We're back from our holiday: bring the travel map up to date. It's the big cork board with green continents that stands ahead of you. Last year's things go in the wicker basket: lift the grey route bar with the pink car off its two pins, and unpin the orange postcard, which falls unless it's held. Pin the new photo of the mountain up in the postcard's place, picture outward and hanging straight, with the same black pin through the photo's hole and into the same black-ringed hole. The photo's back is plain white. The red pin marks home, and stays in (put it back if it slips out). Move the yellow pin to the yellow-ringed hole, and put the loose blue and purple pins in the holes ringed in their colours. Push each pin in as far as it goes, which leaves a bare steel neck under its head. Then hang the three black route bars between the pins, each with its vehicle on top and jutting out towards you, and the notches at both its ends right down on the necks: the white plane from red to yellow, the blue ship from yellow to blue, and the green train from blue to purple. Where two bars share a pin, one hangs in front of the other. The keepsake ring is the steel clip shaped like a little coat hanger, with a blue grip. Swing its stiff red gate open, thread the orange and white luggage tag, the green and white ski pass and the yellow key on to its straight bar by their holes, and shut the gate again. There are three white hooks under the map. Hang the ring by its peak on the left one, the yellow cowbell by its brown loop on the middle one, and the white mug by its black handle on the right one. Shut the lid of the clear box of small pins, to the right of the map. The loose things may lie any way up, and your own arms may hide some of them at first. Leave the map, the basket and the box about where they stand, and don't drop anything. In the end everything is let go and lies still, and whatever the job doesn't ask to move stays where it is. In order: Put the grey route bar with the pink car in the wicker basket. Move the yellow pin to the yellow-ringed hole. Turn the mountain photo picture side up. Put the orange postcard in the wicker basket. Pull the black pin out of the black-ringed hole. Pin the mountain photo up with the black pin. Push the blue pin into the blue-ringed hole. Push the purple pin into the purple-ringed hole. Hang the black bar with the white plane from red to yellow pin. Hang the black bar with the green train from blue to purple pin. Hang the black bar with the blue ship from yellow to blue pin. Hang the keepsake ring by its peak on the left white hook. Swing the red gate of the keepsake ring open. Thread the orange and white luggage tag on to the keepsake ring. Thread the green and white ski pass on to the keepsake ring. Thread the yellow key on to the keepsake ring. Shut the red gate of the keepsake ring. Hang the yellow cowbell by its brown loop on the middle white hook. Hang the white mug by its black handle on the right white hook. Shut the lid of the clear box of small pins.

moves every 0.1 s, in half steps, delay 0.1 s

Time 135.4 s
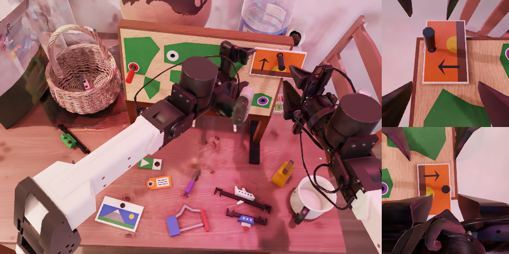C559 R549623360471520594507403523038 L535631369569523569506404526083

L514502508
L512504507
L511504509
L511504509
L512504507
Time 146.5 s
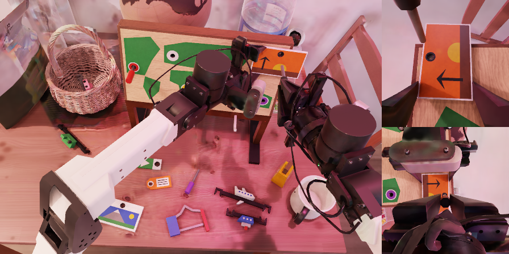C559 R544619351475523594509404526013 L541632374570522568505404526067

hold
R505506480499496502490
R509512461496494502490
R511518443496490502490 L499496483
R513524436495486504490 L496492465
R509518454496490502490 L499486467
R505516456496490502490 L487478464498502503490
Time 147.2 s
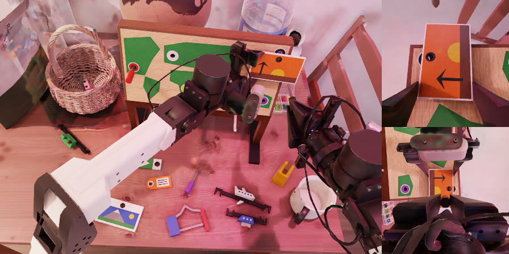C559 R547622340470524592509405528013 L541633370569524568507404527067

R508520449496490502490 L469486458492500514490
R507516450496490502490 L452492452488500523490
R504514463496492502490 L444498450488502528490
R502512473497494501490 L447506456489502526490
R501508487 L440510464491502527490
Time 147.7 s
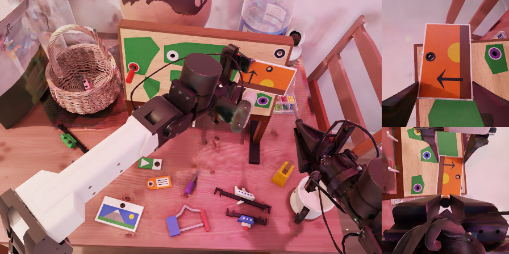C559 R550625329464526590510405531013 L531629360565537566519408533067

R498502496 L434512467492502528490
L432510470494502529490
L431512472494502529490
L427516474496502530490
L427516477496502530490
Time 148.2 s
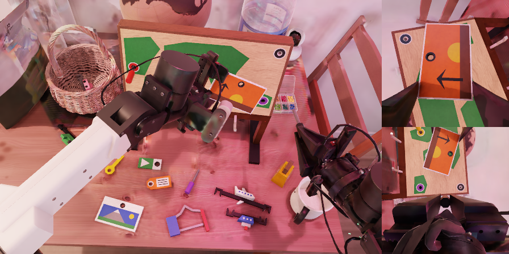C559 R550626328464526590510406531013 L517630354557553563537415538067

L427514481497502528490
L423516484498502529490
L425516485498504529490
L426518488498504529490
L424520491497504531490
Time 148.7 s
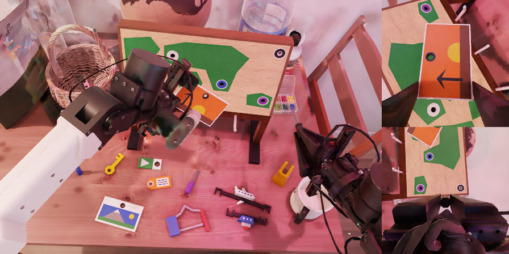C559 R550626328463526589509405531013 L498633350542567561557428540067

L423520493497502531490
L423518495498502529490
L423518500498504529490
L422520504498504529490
L453514500499504518490
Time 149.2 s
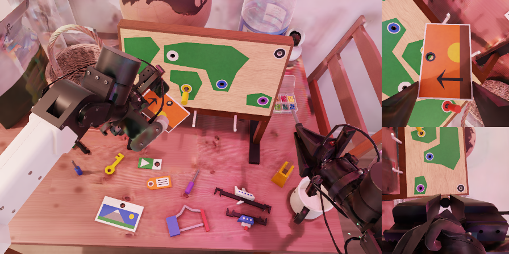C559 R549626328463526589509405531013 L479637350525576559572444541067

L454514502500504519490
L443516510501504522490
L425520515500502528490
L451512508500502519490
L456514511499502518490
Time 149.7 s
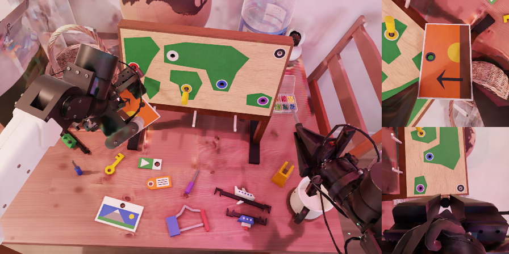C559 R549626328463526589509405531013 L466641353513580559580456542067

L446520519498504522490
L430524527498502527490
L456514515500504519490
L460514520500504516490
L452518532500504519490
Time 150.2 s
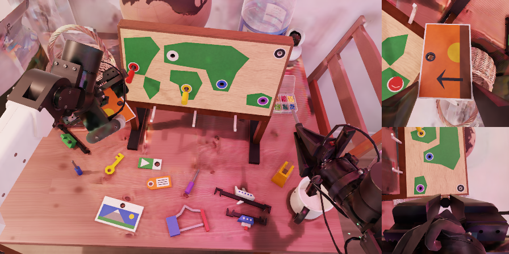C559 R549626328463526589509405531013 L453645358500581558586470542067

L440522541500502523490
L463512527501502517490
L465508530501504514490
L460512543501504517490
L450520552499502521490
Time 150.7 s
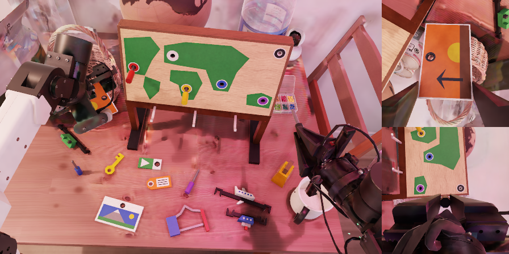C559 R549626328463526589509405531013 L444648365490581558589481542067

L469512532501504514490
L471510536500504512490
L467512550501504514490
L459522559499502518490
L474514536499502513490
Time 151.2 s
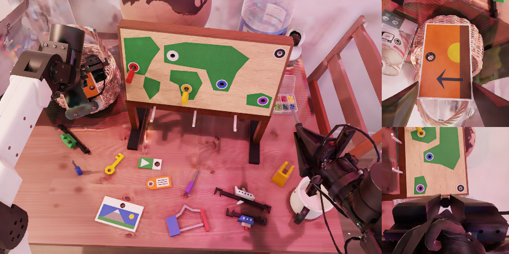C559 R549626328463526589509405531013 L435653377481579558591492541067

L479510539498504511490
L477510554500504512490
L472518553497502512490
L481532542497502510490
L490538536496504507490
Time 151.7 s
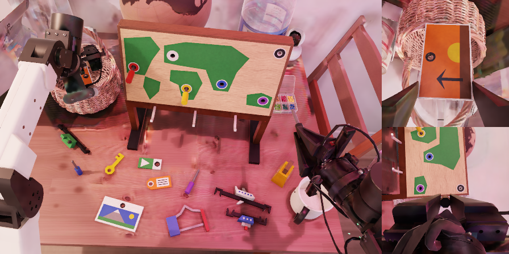C559 R549626328463526589509405531013 L428657391474577559591500541067

L495554535497504505490
L497576531493502503490
L500588523489502498490
L499572518492502498490
L496538521
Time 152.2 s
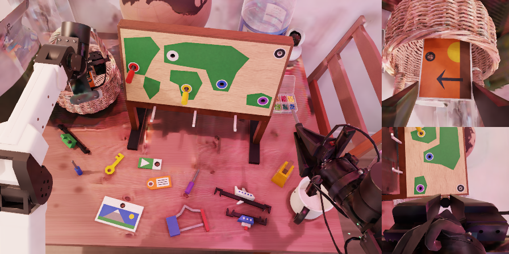C559 R549626328463526589509405531013 L427670398472577557592504540067

L495538520
L498530511
L499526509
L498526511
L497530510
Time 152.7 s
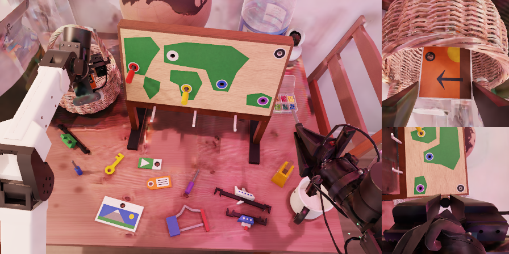C559 R549626328463526589509405531013 L426676402472576558591502540067

L497522505
L500516504
L500518504
L499520506
L499522506
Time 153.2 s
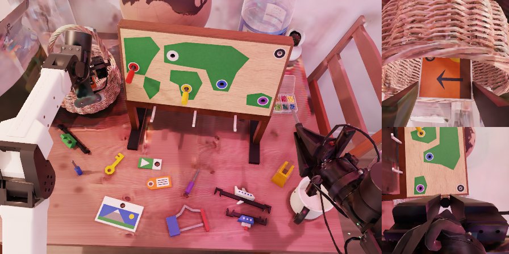C559 R549626328463526589509405531013 L425680404473576558591502540067

L500520504
L500514504
L499508502
L500508500
L501506498
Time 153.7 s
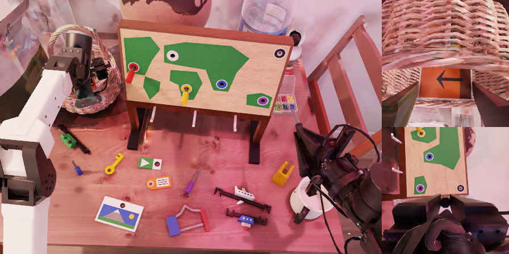C559 R549626328463526589509405531013 L424683405472577558591502540067

L501506498
L503506499
L503506499
L501506498
L501506498
L503506499
L501506498
L501506498
L501506498
L503506499
L503506499
L502506497
L502506497
L502506497
L502506497
L502506497
L502506497
L502506497
L502506497
L502506497
L502506497
L502506497
L502506497497502501514
